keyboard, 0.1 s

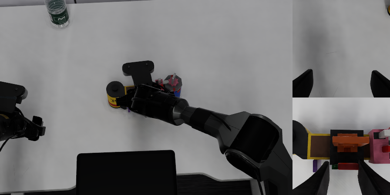R -6 1043 523, -5 87 49, 99 -1 12, 34. L -291 970 417, 11 88 46, 98 -1 -22, 68. Camera 1144, 0 89 45, 100 0 0

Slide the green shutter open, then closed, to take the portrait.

-
